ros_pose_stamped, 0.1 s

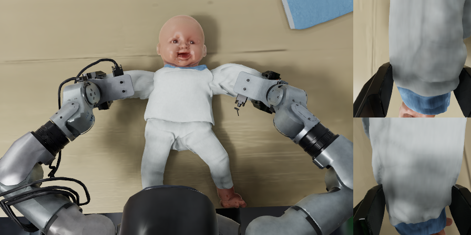R 321 -198 54, 35 11 -93, 89 -35 29, 58. L 320 185 48, 30 -11 -95, -94 -20 -27, 55. Camera 149 2 861, 12 1 -99, 0 -100 -1
right_pose: {position: {x: 0.3208, y: -0.1978, z: 0.0541}, orientation: {x: 0.801, y: 0.569, z: 0.178, w: 0.056}}
right_gripper: {position: 0.0577}
left_pose: {position: {x: 0.3200, y: 0.1848, z: 0.0478}, orientation: {x: -0.761, y: 0.629, z: -0.150, w: 0.054}}
left_gripper: {position: 0.0554}

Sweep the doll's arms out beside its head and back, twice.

right_pose: {position: {x: 0.3425, y: -0.2025, z: 0.0484}, orientation: {x: 0.730, y: 0.666, z: 0.132, w: 0.074}}
right_gripper: {position: 0.0193}
left_pose: {position: {x: 0.3445, y: 0.1873, z: 0.0452}, orientation: {x: -0.681, y: 0.720, z: -0.104, w: 0.082}}
left_gripper: {position: 0.0164}
